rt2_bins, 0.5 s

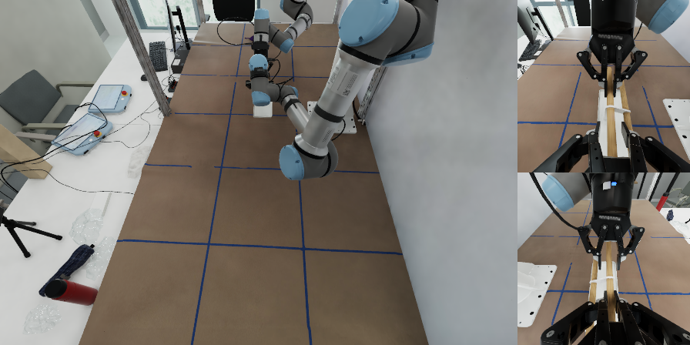R 412 -49 214, 0 58 -81, 100 -1 0, 16. L 412 28 207, -1 -57 -82, -100 1 0, 44. Camera 361 1117 1010, 4 -57 -82, -100 -4 -2

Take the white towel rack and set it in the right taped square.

0 128 113 128 128 128 128 255 128 156 168 128 128 128 0
